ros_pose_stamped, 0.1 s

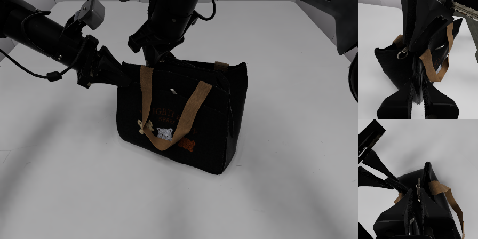R 441 36 201, 31 33 -89, 73 -69 0, 13. L 417 98 165, 12 -75 -65, -98 -18 2, 13. Camera 24 -12 443, 71 0 -71, 0 -100 0
right_pose: {position: {x: 0.4411, y: 0.0362, z: 0.2006}, orientation: {x: -0.893, y: -0.385, z: -0.214, w: 0.095}}
right_gripper: {position: 0.0134}
left_pose: {position: {x: 0.4172, y: 0.0976, z: 0.1653}, orientation: {x: 0.700, y: -0.579, z: 0.313, w: 0.276}}
left_gripper: {position: 0.0134}

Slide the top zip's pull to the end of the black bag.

right_pose: {position: {x: 0.4491, y: 0.0364, z: 0.2074}, orientation: {x: -0.882, y: -0.399, z: -0.228, w: 0.105}}
right_gripper: {position: 0.0188}
left_pose: {position: {x: 0.4173, y: 0.0976, z: 0.1653}, orientation: {x: 0.700, y: -0.579, z: 0.313, w: 0.276}}
left_gripper: {position: 0.0000}
